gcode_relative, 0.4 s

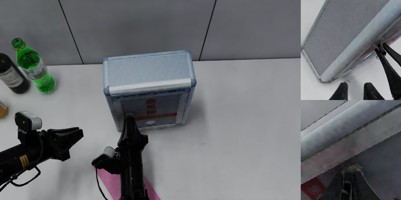R 422 52 140, 99 8 -6, 10 -53 84, 6. L 382 178 179, 55 -71 -45, -50 -70 51, 13. Camera 150 -12 861, 42 1 -91, -1 -100 -1

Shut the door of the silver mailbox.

T1 G91 G1 X-1.1 Y-2.0 Z-0.5 A-13.9 B-2.4 C8.3 S3.8
T2 G91 G1 X14.3 Y-10.6 Z5.3 A-7.3 B8.4 C0.6 S4.6
